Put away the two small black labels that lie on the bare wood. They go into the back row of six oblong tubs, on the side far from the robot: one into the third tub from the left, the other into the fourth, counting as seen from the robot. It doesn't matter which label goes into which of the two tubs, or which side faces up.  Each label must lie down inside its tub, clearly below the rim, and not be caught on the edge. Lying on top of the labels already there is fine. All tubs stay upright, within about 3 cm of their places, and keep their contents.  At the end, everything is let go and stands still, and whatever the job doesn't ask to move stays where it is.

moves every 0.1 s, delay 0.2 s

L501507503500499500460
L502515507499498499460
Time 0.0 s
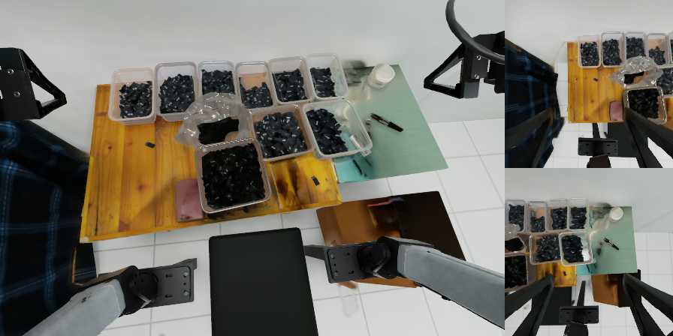C570 R584557312496587549599498512098 L429558296493587548599501513098

L504532515496488496460
L506543524494479494477
L507554532491467491487
L505561537489458490500
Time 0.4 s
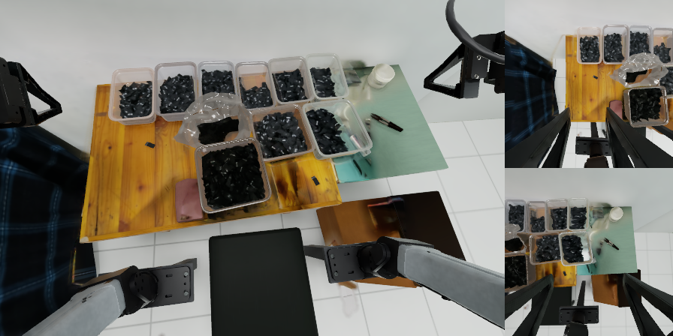C570 R584557312496587549599498512098 L431565297493590543598499517044

L503564537488452489500
L503565535488450489500
L503565529488449489500
L504567525487449489500
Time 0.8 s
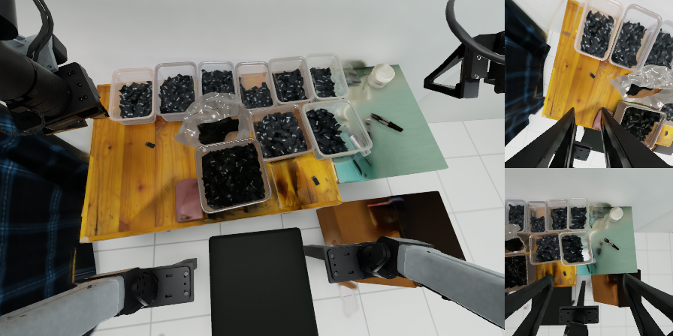C570 R584557312496587549599498512098 L434586307492597524586495550037

L504563518488453490500
L505559513488458490500
L506546508493468492500
L506539504495477493500
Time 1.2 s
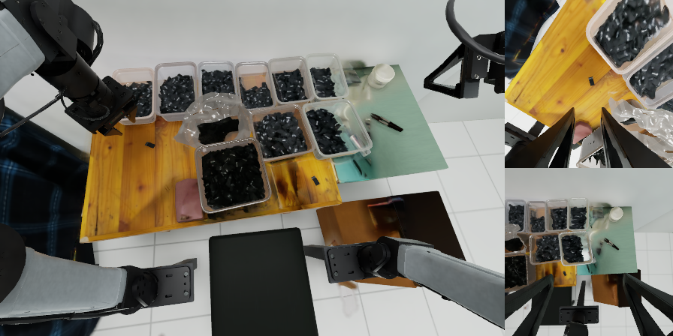C570 R584557312496587549599498512098 L435607315494600505554499584037

L505530501497486495500
L504527499497492497500
L503523498498495497500
L503520497497497498500
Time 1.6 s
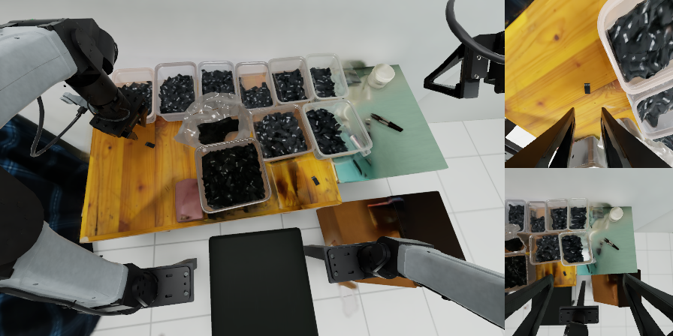C570 R584557312496587549599498512098 L436618317497600502536499593037

L503514497497498498500
L503511496497498498500
L503509494497498498500
L503508493496498498500
